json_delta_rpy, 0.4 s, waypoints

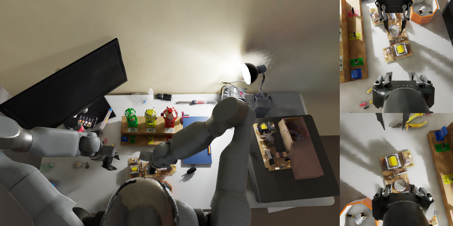R 301 34 27, 8 26 -96, 98 -18 3, 46. L 311 189 70, -2 -26 -97, -98 18 -3, 47. Camera -20 -39 1305, 44 -3 -90, -2 -100 2

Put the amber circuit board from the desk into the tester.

{"right": {"position": {"x": 1.3, "y": 1.3, "z": -6.9}, "rotation": {"roll": 0.0, "pitch": -0.5, "yaw": 0.0}, "grip": 0.01}, "left": {"position": {"x": -0.2, "y": -0.1, "z": 0.0}, "rotation": {"roll": 0.1, "pitch": 0.0, "yaw": 0.1}}}
